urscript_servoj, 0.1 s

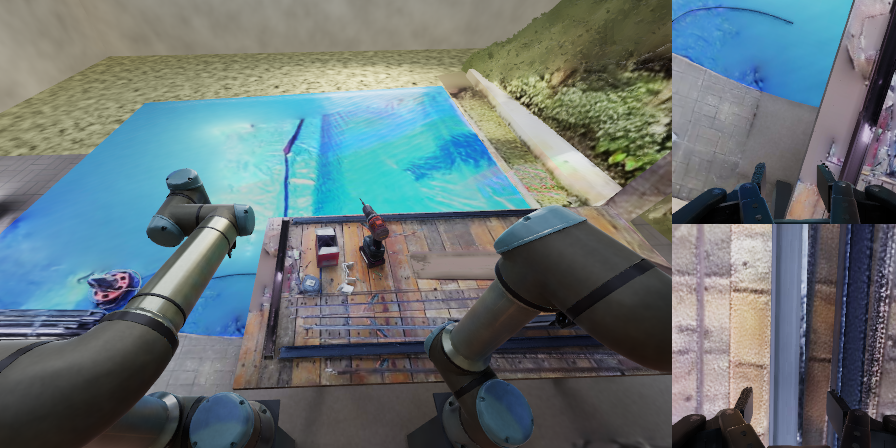R joints 21 -85 128 -133 -90 -159, 279 -647 67, 0 0 -100, -100 -3 0, 65. L joints 88 -94 110 -106 -90 161, 450 424 220, 0 1 -100, 30 -95 -1, 48. Camera -97 56 928, 69 -2 -72, -3 -100 -1
servoj([0.3733, -1.4890, 2.2325, -2.3194, -1.5680, -2.7828]) # right
rq_move(64) # right
servoj([1.5340, -1.6363, 1.9228, -1.8548, -1.5643, 2.8051]) # left
rq_move(117) # left

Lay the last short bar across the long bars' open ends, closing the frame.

servoj([0.3732, -1.4791, 2.2385, -2.3358, -1.5680, -2.7830]) # right
rq_move(109) # right
rq_move(115) # left
